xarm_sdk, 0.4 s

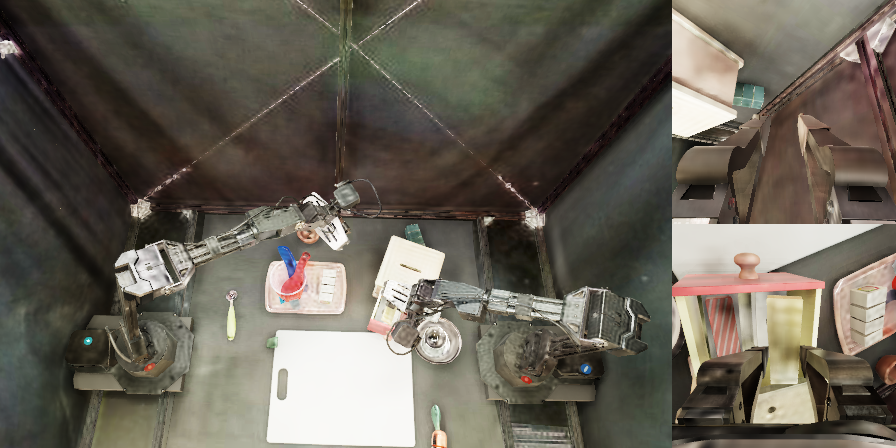R 119 -144 111, 13 35 -93, 30 88 37, 27. L 309 -13 174, 33 -52 -79, 84 54 0, 20. Camera -219 11 1253, 44 0 -90, 2 -100 2
right.set_servo_cartesian([119.3, -143.8, 111.1, 158.2, 0.3, 160.9])
right.set_gripper_position(402)
left.set_servo_cartesian([309.2, -13.4, 173.7, -179.8, 38.2, 123.0])
left.set_gripper_position(299)

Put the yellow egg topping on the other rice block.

right.set_servo_cartesian([122.6, -140.5, 67.6, 159.3, 0.3, 161.1])
right.set_gripper_position(207)
left.set_servo_cartesian([309.3, -13.4, 173.7, -179.7, 38.2, 123.0])
left.set_gripper_position(302)
